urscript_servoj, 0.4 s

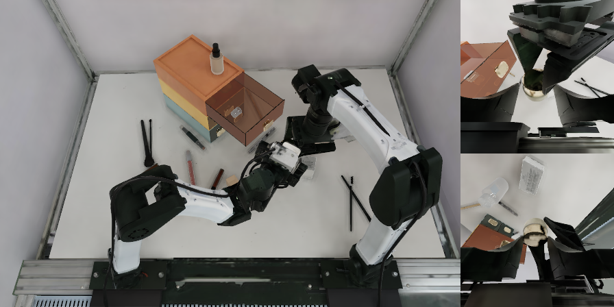R joints 23 100 94 -81 -2 107, 295 -135 190, 4 6 -100, -99 -10 -5, 55. L joints -67 112 55 54 -36 7, 292 -120 164, 86 -52 -4, -52 -85 -14, 79. Camera -173 7 949, 51 3 -86, 0 -100 -3
servoj([0.4043, 1.7383, 1.6436, -1.4156, -0.0430, 1.8695]) # right
rq_move(92) # right
servoj([-1.1730, 1.9462, 0.9521, 0.9378, -0.6294, 0.1155]) # left
rq_move(20) # left

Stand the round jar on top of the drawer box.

rq_move(134) # right
servoj([-1.1751, 1.9506, 0.9553, 0.9074, -0.6293, 0.1124]) # left
rq_move(18) # left
